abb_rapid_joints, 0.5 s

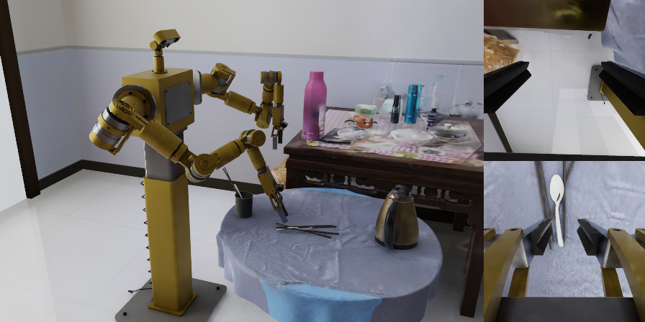R joints -38 88 48 -68 18 89 39, 544 -68 72, 41 11 -90, 23 -97 -1, 38. L joints 34 48 -63 -114 -76 135 -69, 350 492 182, 1 0 -100, 1 -100 0, 91. Camera 945 -1673 920, -32 88 -34, 94 35 0
T_ROB_R: MoveAbsJ [-38.5,87.8,48.5,-68.2,17.7,88.8,39.1], vmax, fine, tool0;
T_ROB_R: g_MoveTo 38.0;
T_ROB_L: MoveAbsJ [34.5,48.4,-62.9,-114.4,-76.5,134.5,-68.6], vmax, fine, tool0;
T_ROB_L: g_MoveTo 91.0;

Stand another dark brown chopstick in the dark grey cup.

T_ROB_R: MoveAbsJ [-40.4,88.1,48.0,-65.6,16.4,84.7,39.1], vmax, fine, tool0;
T_ROB_R: g_MoveTo 23.7;
